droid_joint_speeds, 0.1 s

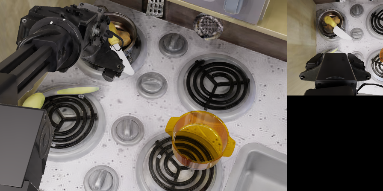R joints 16 -1 37 12 32 9, 291 97 143, 32 19 -93, 1 -98 -20, 56. Camera -5 -123 660, 46 22 -86, 42 -91 0

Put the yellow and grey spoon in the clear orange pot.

[0.16, 0.24, -0.17, -0.30, 0.07, 1.05, 0.20]
